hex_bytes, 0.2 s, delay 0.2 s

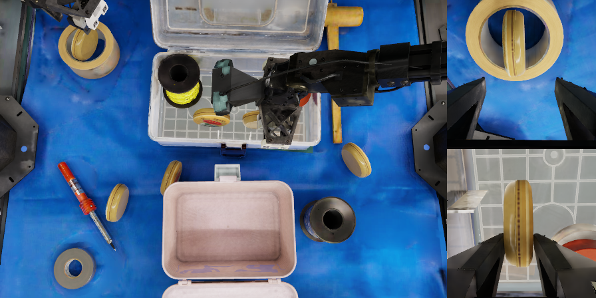R 84 730 219, -13 99 0, 4 0 100, 21. L -265 654 372, -2 100 -3, 90 0 -43, 49. Camera 794, 0 98 21, 100 0 0

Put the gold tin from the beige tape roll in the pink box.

86C7B46708517FD5A8FFF8028018088008008003C3
